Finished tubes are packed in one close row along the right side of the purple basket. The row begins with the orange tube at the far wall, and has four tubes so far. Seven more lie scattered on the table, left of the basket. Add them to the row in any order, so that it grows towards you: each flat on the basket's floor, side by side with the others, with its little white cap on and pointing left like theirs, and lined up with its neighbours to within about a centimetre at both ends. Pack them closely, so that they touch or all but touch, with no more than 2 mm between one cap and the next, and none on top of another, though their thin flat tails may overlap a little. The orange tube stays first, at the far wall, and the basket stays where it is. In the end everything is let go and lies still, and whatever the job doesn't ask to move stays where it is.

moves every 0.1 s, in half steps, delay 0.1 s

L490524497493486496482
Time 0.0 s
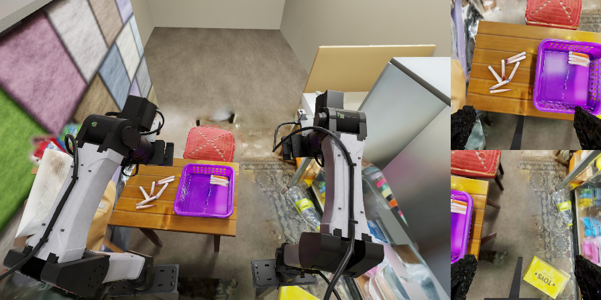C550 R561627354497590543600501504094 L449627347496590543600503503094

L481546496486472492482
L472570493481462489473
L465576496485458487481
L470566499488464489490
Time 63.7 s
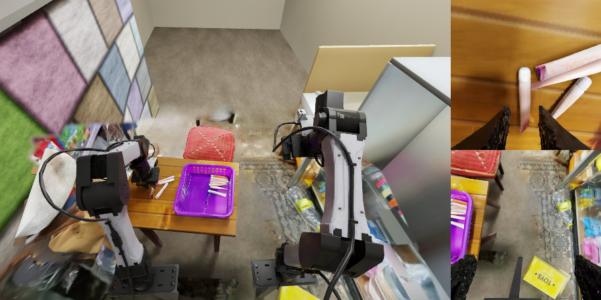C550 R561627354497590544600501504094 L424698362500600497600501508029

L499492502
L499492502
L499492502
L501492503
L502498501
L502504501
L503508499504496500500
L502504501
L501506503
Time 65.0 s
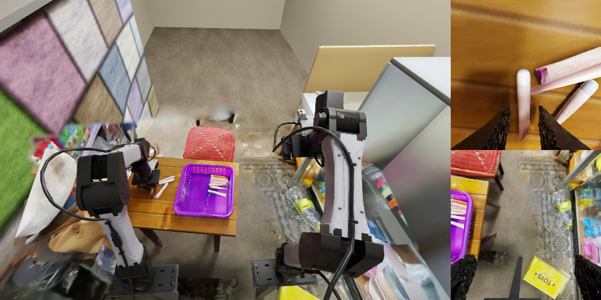C550 R561627354497590544600501504094 L424701362499600498600501508029

L501518503
L501520503
L501524503
L500524500
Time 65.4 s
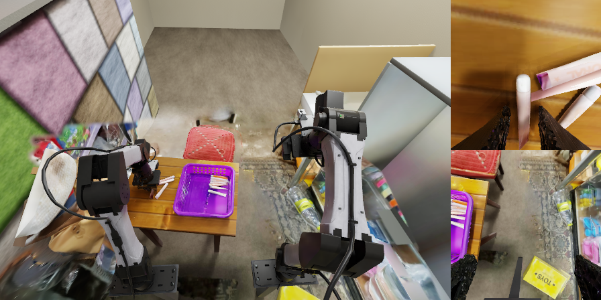C550 R561627354497590544600501504094 L424703362499600499600501508029

L500500500500500500500
L500500500
L500498500
L500496504
L501494503
L501492503
L501492503
L501490503
L501490503
L501492503502500501476
L501496503502500501476
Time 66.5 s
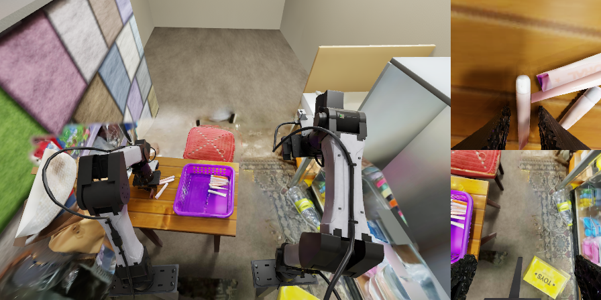C550 R561627354497590544600501504094 L424703362499600499600501508012

L501494503502500501489
L501494503
L506466501
L511438501
L535404499502484501500
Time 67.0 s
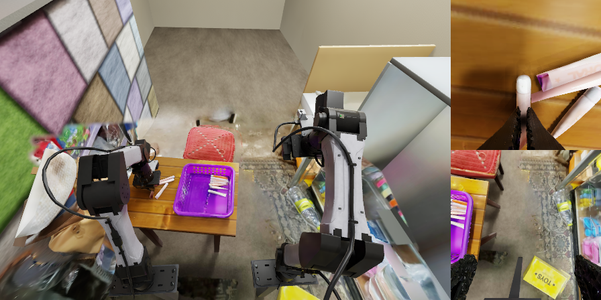C550 R561627354497590544600501504094 L424703361500600498600501508007

L557374497504468500500
L552390502506424501500
L534424496503384499500
L537446487498390499500
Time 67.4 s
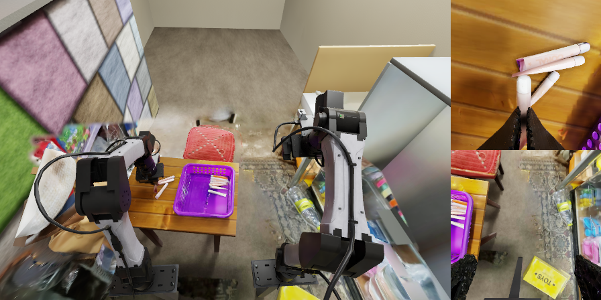C550 R561627354497590544600501504094 L432690362500600500592500540007

L555444483496412500500
L576432488500436500500
L563432494503456502500
L563436490505460503500
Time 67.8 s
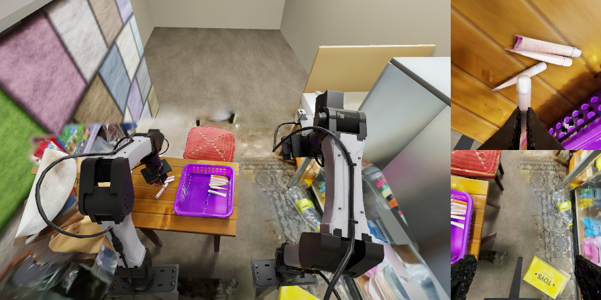C550 R561627354497590544600501504094 L442686361501600497577501564007

L569442488503460502500
L583444487503460502500
L568448490505468503500
L565454491506464501500
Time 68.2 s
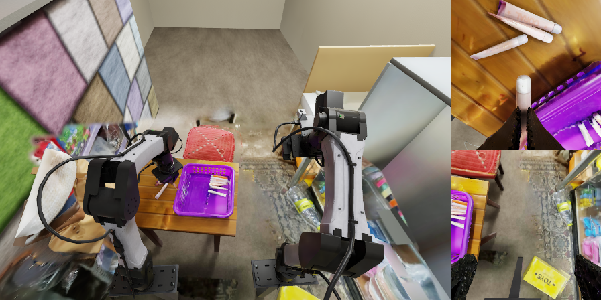C550 R561627354497590544600501504094 L453684360500600497569502573007

L567460487505460503500
L580460488506458501500
L568462490506468501500
L565474491503466502500
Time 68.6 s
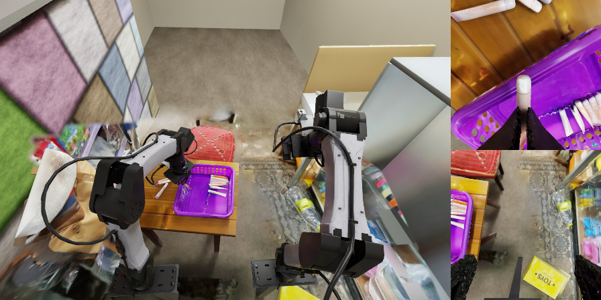C550 R561627354497590544600501504094 L466682358501600499557501582007

L566486489501462503500
L578494489501458503500
L564500488498466503500
L560514490498466503500
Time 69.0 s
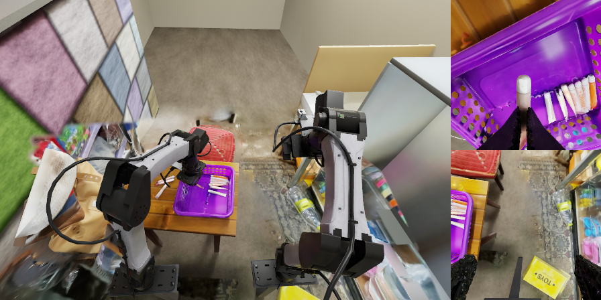C550 R561627354497590544600501504094 L477682356501600499546500589007

L560524495501462503500
L565528498502462501500
L564524501504468500500
L548526509504470500500
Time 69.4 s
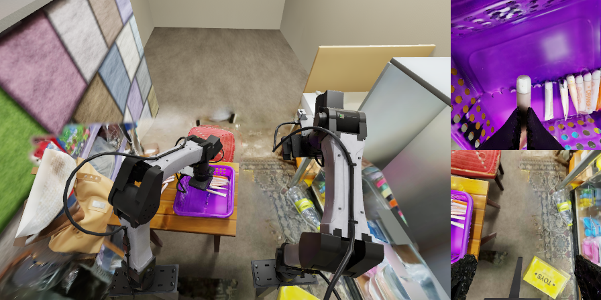C550 R561627354497590544600501504094 L485688353500600496533504594007

L534524512506472501500
L527524513506476501500
L525522509504480500500
L519520506504482500500
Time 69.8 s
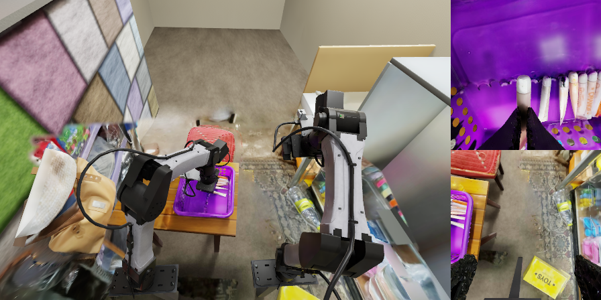C550 R561627354497590544600501504094 L489692355501600498521502598007

L515520502503484502500
L513522498501488503500
L511524492500488504500
L509526492498490503500
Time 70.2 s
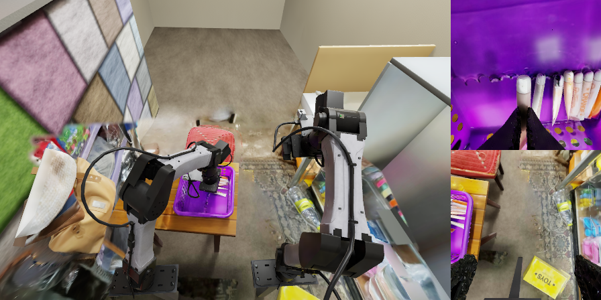C550 R561627354497590544600501504094 L490694356502600499517500599007

L508522491498490503500
L505516491500494504500
L503512490500496504500
L503510490
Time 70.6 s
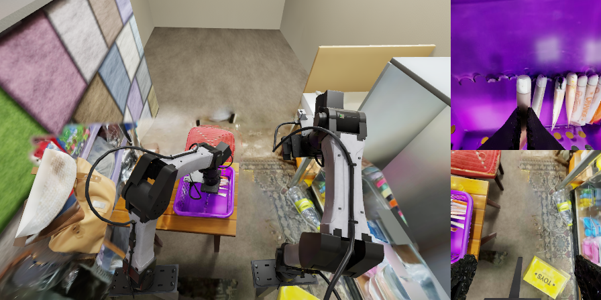C550 R561627354497590544600501504094 L491696356502600500514500599007

L502508492
L502508492
L500508491
L500508491
L500508491
L500508491
L500508491
L500508491
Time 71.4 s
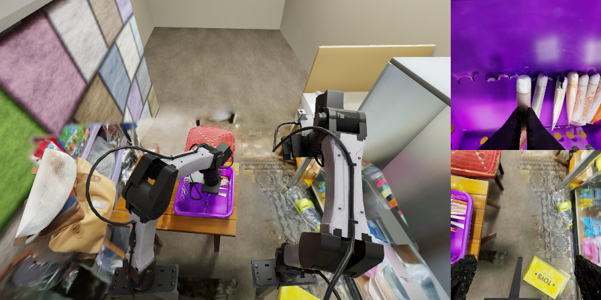C550 R561627354497590544600501504094 L492696356502600500513500599007

L498506492
L498506492
L498506492
L498504495
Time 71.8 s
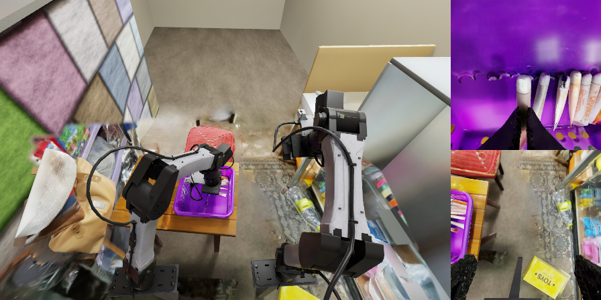C550 R561627354497590544600501504094 L492696355502600499513500599007

L498504495
L497504496
L497504496
L497504496
L497504496
L497504496
L497502496
L497502498
L496500500
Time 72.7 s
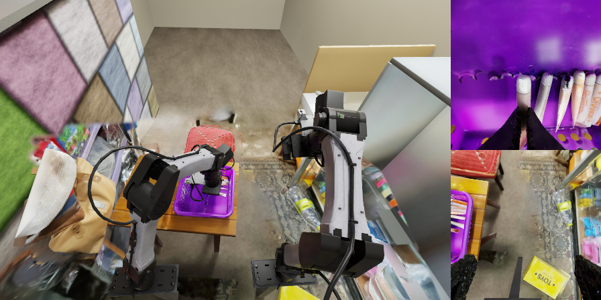C550 R561627354497590544600501504094 L492697355502600499513501599007

L496500500
L496500500
L497506498
L498510499
L501516498
L504518500
L505518503
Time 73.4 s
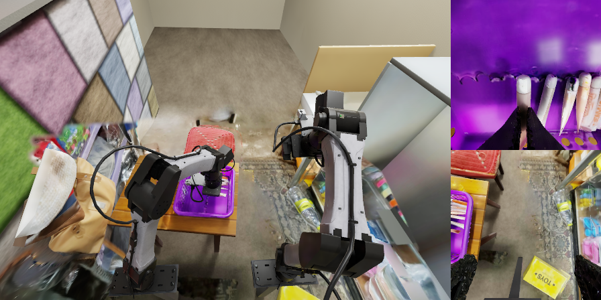C550 R561627354497590544600501504094 L492699354501600498513502599007

L504516505
L503516506
L501518507
L501518507
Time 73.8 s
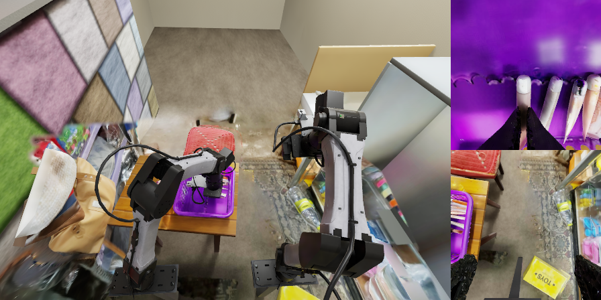C550 R561627354497590544600501504094 L493702354501600498513502599007

L499518506
L501508507
L500502509
L503498515
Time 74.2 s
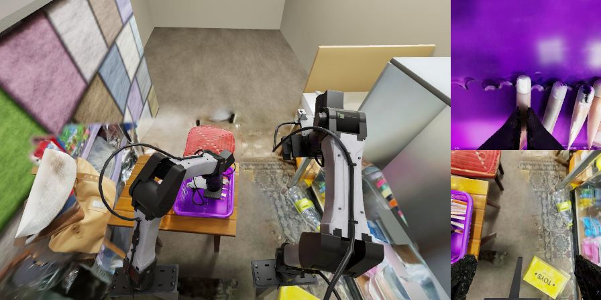C550 R561627354497590544600501504094 L493703354501600497513502599007

L505498519
L507498525
L500500500500500500500
L500500500
hold
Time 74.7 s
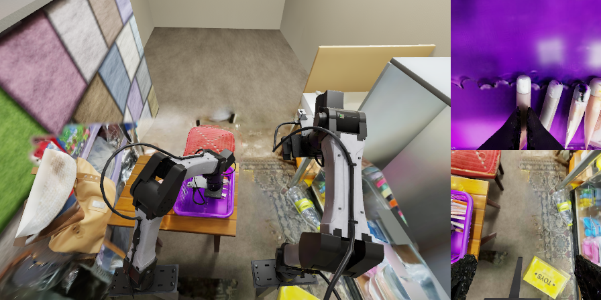C550 R561627354497590544600501504094 L493703355501600498513502599007

hold
L499496502
L497490505501500498500
L497486510
L497486510
L501488514
L504490518
L505492524
L508492527
L507494529
L505496528
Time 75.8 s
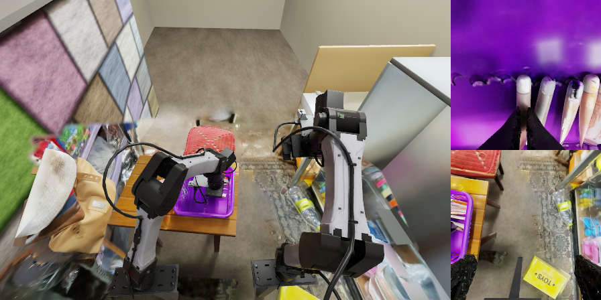C550 R561627354497590544600501504094 L495703357501600498513502599007

L502496522
L497494517
L497494514
L497494514
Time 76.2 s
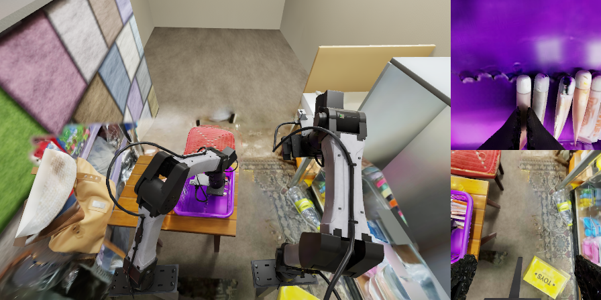C550 R561627354497590544600501504094 L495704358501600498513502599007

L497498514
L497500514
L497506514
L495512513
L495514513
L495520513
L495526513
L500500500
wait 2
L496496503
L497494501
L497492501
L497490501
L497490501
L497490501500500500505
L497490501500500500505
L497486501500500500505
L497482501
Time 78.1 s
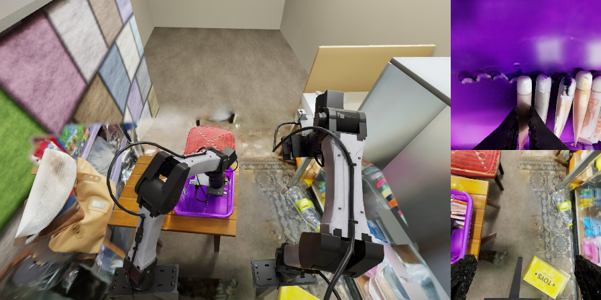C550 R561627354497590544600501504094 L495704358501600498513502599012

L497470501
L497460501
L489436503500514500505
L483412506501528498505
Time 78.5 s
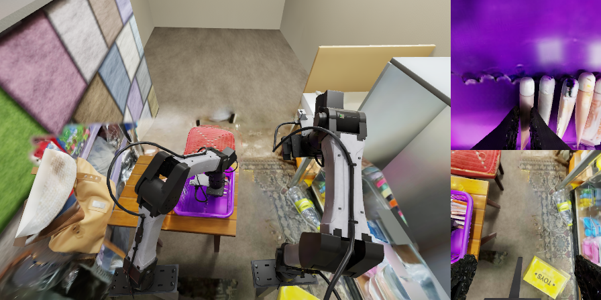C550 R561627354497590544600501504094 L494703356499600496515504599016

L458392513504542497506
L432378515505550496500
L411386519506548494505
L403402517505546496500
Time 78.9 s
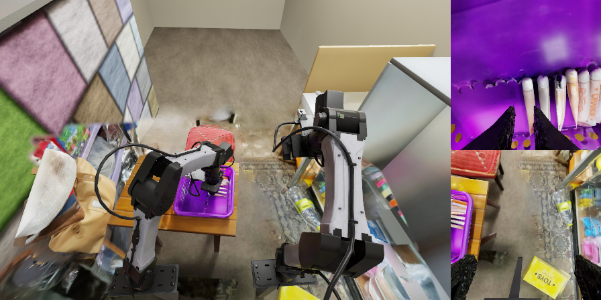C550 R561627354497590544600501504094 L487693358500600496532504595022

L410422509504544497500
L410438500501544498500
L407448498500546500500
L406452495500544500500
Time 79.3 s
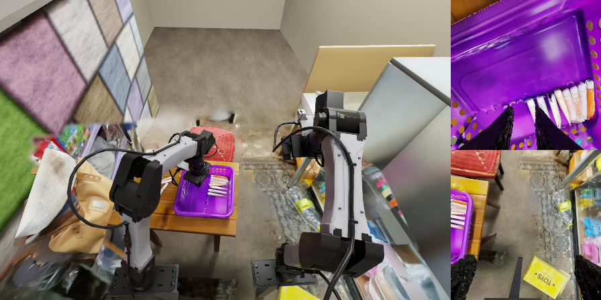C550 R561627354497590544600501504094 L472686361500600497549503587023

L407456498501544498500
L405458497503544499500
L409460499504544497500
L407466498504544497500
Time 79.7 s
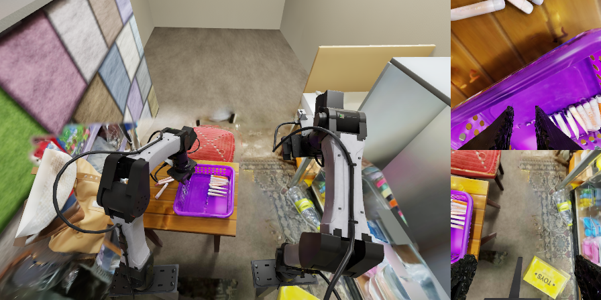C550 R561627354497590544600501504094 L458684362500600496563503577023

L406470500504546497500
L411474498504544497500
L442474497505582498500
L471472495505620498500
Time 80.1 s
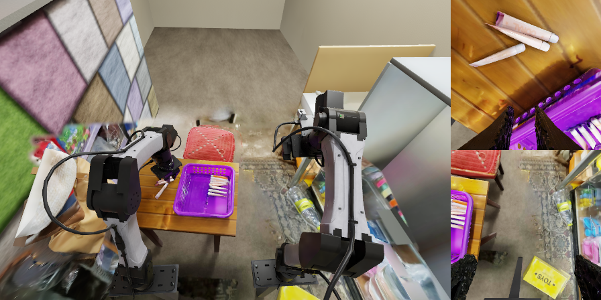C550 R561627354497590544600501504094 L445685363500600494576503565023

L490470497506648497500
L495466502507662495500
L473486503509632496500
L454502504508596498500
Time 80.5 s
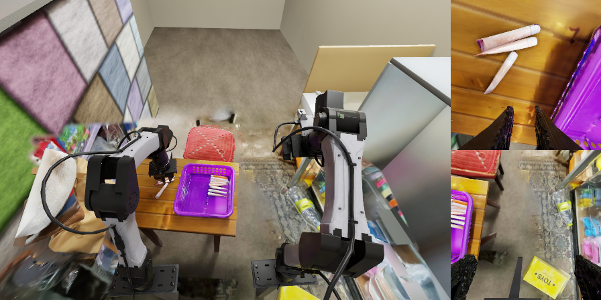C550 R561627354497590544600501504094 L444685362499600493600501502023

L445512508510566499500
L451504518513542498500
L468508524514534499500
L483514522514530499500
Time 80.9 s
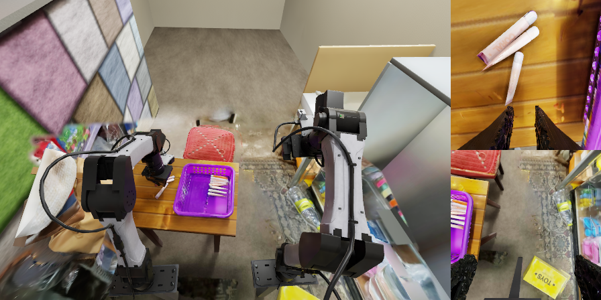C550 R561627354497590544600501504094 L437690361499600494597499476023

L488520516512526500500
L487518518510520499500
L486514520510516499500
L487514518509512500500
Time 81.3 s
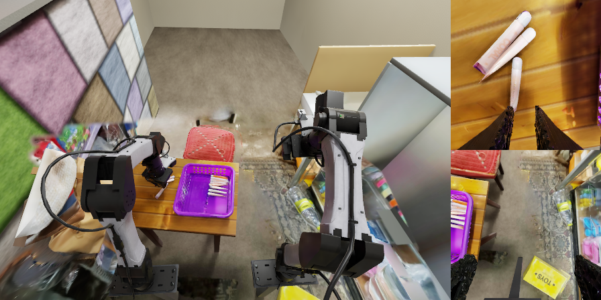C550 R561627354497590544600501504094 L437693361499600495594499467023

L488516514507512499500
L488516514506512501500
L487516515507512499500
L488510514507508499500
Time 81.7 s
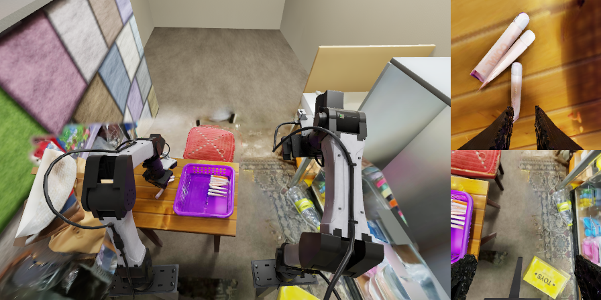C550 R561627354497590544600501504094 L437696361499600496593499463023

L488504514507506499500
L488500514506504501500
L488498514
L489498512
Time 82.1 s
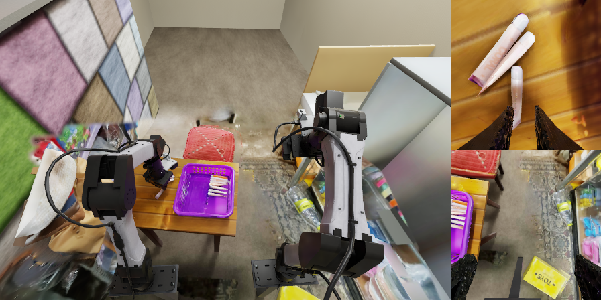C550 R561627354497590544600501504094 L437697361499600496592499461023

L489498512
L489496512
L489496512
L489496512
L489496512
L489496512
L490496510
L492496509
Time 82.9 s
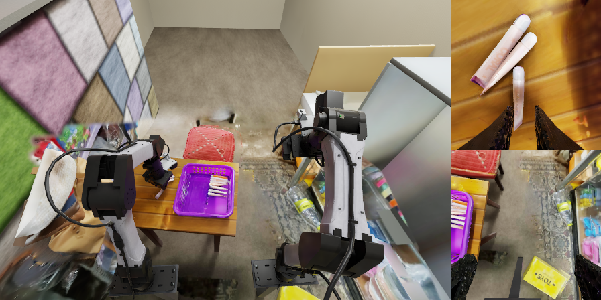C550 R561627354497590544600501504094 L436697362499600497592500461023

L498496508
L499496506
L499496506
L499496506
L499496506
L499496506
L499496506
L499496506
L500496504
L500498504
L500498504
L500496504
L499496502
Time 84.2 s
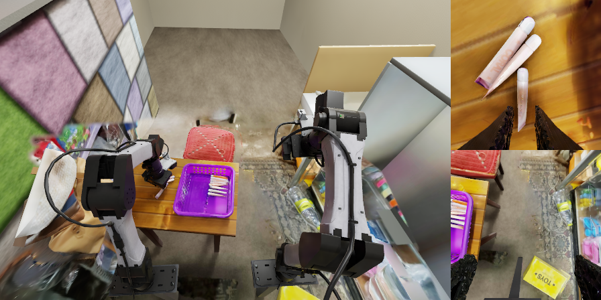C550 R561627354497590544600501504094 L436697363499600498592500460023

L499496502
L498504503
L500508504
L497514505
L499516502499500497500
L498518499
L499520497
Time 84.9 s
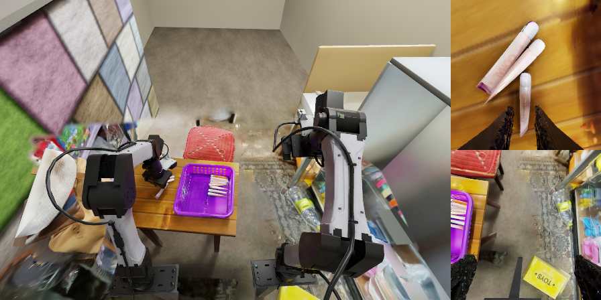C550 R561627354497590544600501504094 L435698364499600499592501460023

L502522497
L502522492
L503524490
L503524490
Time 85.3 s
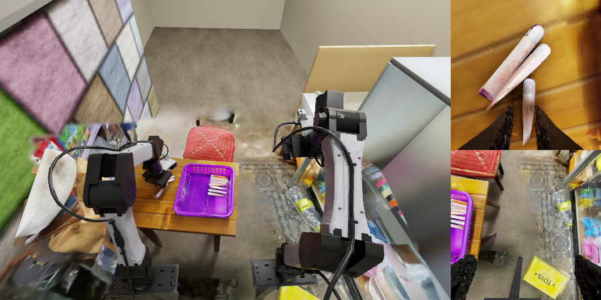C550 R561627354497590544600501504094 L435700364499600499592501460023

L503526490
L503522490
L503522490
L503524490
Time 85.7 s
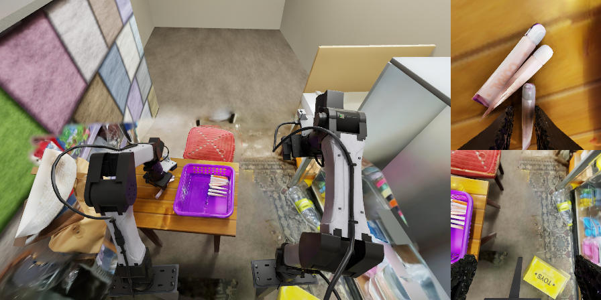C550 R561627354497590544600501504094 L435703365499600500592501460023

L502526488
L502524488
L500500500500500500500
L500500500
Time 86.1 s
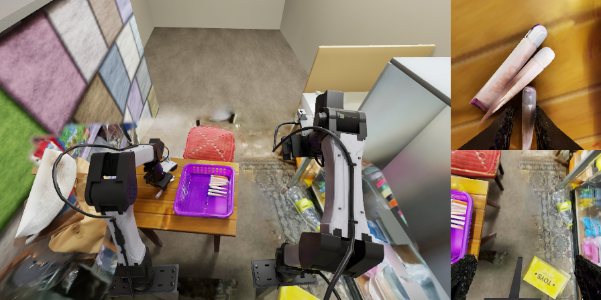C550 R561627354497590544600501504094 L435703365499600500592501460023

L500500500
L502496501
L502496501
L503494502
L503494502
L503496502503500499483
L503500502501500498483
L503498502501500498492
hold
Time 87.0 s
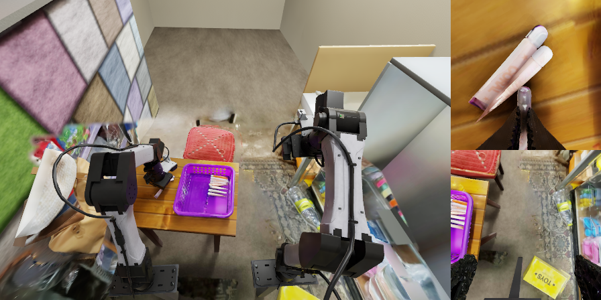C550 R561627354497590544600501504094 L435703365499600500592501460008

L504474500
L509448500
L525414496500490500500
L544386491500480500500
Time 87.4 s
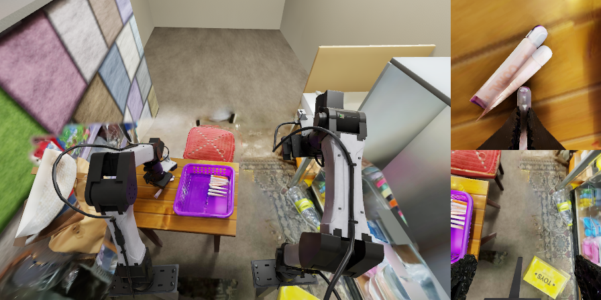C550 R561627354497590544600501504094 L435701365499600499592501461008

L572374478503470499500
L596376469501466498500
L600404460498464499500
L595428457496464500500
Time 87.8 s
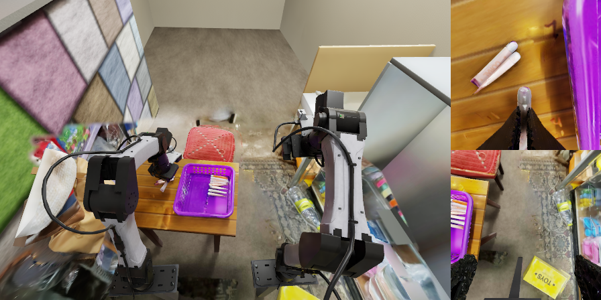C550 R561627354497590544600501504094 L450686364499600501596502472008

L584444458494464499500
L553454468497424498500
L525458480501384498500
L508464486504352497500
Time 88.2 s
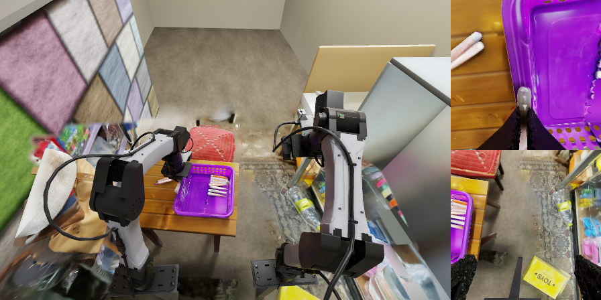C550 R561627354497590544600501504094 L458684361499600498600501506008

L504464489504338497500
L503464490505332498500
L503464490505330498500
L534464485503368499500
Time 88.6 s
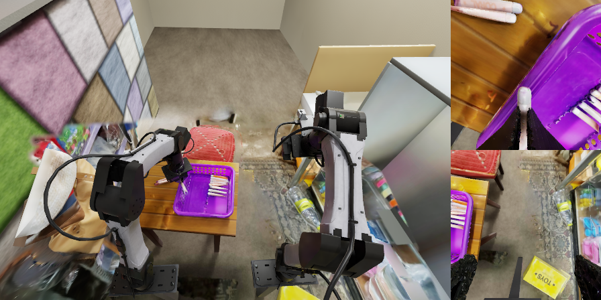C550 R561627354497590544600501504094 L459684361500600498574502568008

L560464479503408499500
L581464474503440499500
L590478470503456499500
L585490468500460500500
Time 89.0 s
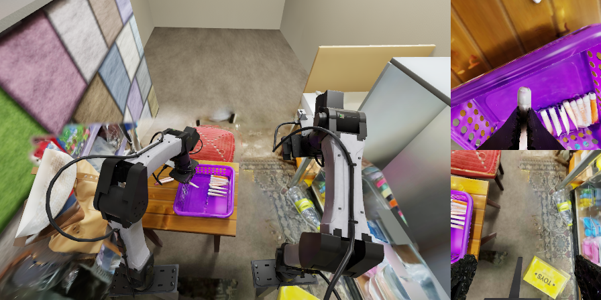C550 R561627354497590544600501504094 L469682359501600500545500589008

L578498471498462499500
L576516476497464501500
L570532482497466501500
L563538485500468500500
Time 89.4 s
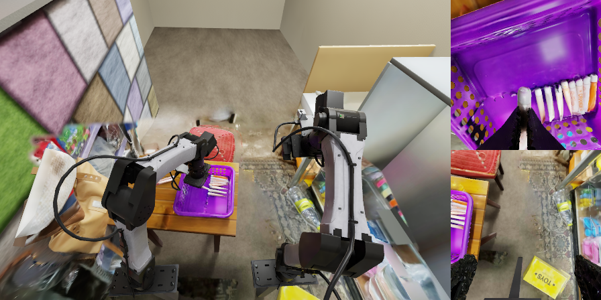C550 R561627354497590544600501504094 L481685355500600498533502594008

L552528490501474498500
L536528493501476498500
L521532491500480500500
L516536488498482499500
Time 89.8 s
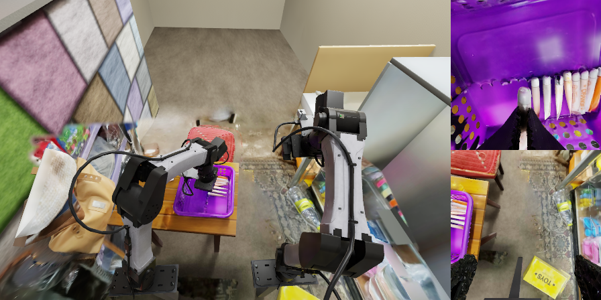C550 R561627354497590544600501504094 L487689355501600500523500597008

L514536483497486501500
L513532482497488501500
L513528485496490503500
L512528484496490503500
